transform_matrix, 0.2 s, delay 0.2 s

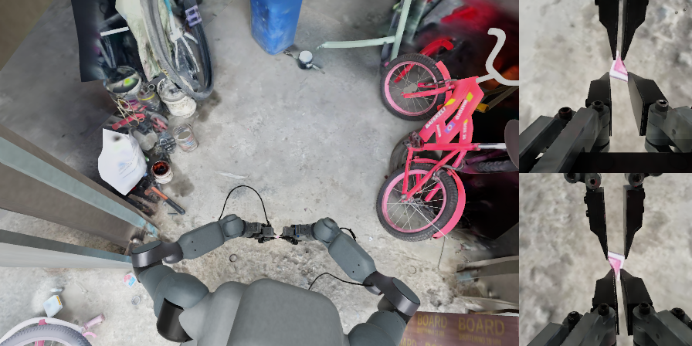R 336 12 86, -12 56 -82, 98 22 1, 6. L 331 37 82, 15 -65 -75, -97 -23 0, 15. Camera 101 54 1454, 36 10 -93, 27 -96 0
right matrix: -0.184 0.976 -0.120 0.336 0.799 0.220 0.560 0.012 0.572 0.007 -0.820 0.086; gripper: 0.006
left matrix: 0.169 -0.974 0.153 0.331 -0.728 -0.228 -0.646 0.037 0.664 -0.002 -0.748 0.082; gripper: 0.015

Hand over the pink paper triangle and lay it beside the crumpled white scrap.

right gripper: 0.020
left matrix: 0.170 -0.973 0.153 0.330 -0.728 -0.229 -0.646 0.037 0.664 -0.001 -0.748 0.081; gripper: 0.012
